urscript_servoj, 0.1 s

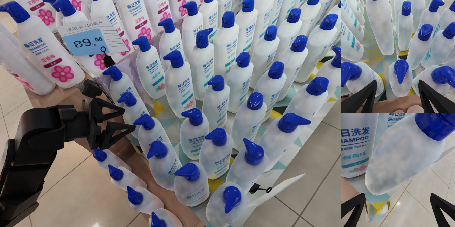R joints -12 -11 -27 -116 15 56 61, 444 -229 135, 80 0 -60, 29 -87 39, 99. L joints 43 -14 -29 97 32 7 -75, 560 71 265, 68 -39 -62, -49 -87 1, 63. Camera 440 -205 597, 43 42 -80, 46 -86 -21
servoj([-0.2048, -0.1948, -0.4648, -2.0188, 0.2578, 0.9702, 1.0682]) # right
rq_move(2) # right
servoj([0.7546, -0.2450, -0.5069, 1.6987, 0.5669, 0.1291, -1.3131]) # left
rq_move(93) # left

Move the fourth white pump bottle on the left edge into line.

servoj([0.7602, -0.2431, -0.5225, 1.7064, 0.5683, 0.1435, -1.3084]) # left
rq_move(89) # left
